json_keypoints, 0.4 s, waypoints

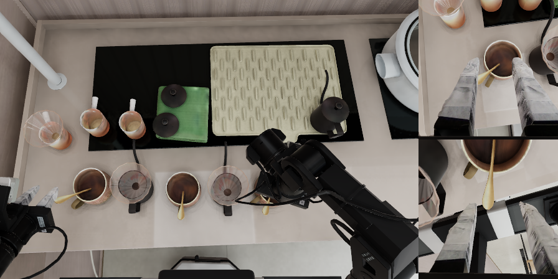R 240 -165 138, -7 -3 -100, -32 -94 5, 47. L 239 323 223, 74 -6 -67, -8 -100 0, 33. Camera 154 -1 853, 30 -1 -95, 0 -100 1
{"right": {"points": [248.9, -161.6, 257.9, 251.3, -133.8, 136.4, 229.7, -197.0, 140.0]}, "left": {"points": [150.0, 330.5, 303.0, 236.7, 296.3, 222.9, 241.2, 349.5, 222.9]}}

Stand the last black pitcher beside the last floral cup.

{"right": {"points": [325.5, -268.0, 262.5, 367.8, -209.1, 149.4, 357.6, -329.5, 147.4]}, "left": {"points": [150.0, 330.3, 303.0, 236.7, 295.6, 222.9, 241.3, 349.8, 222.8]}}
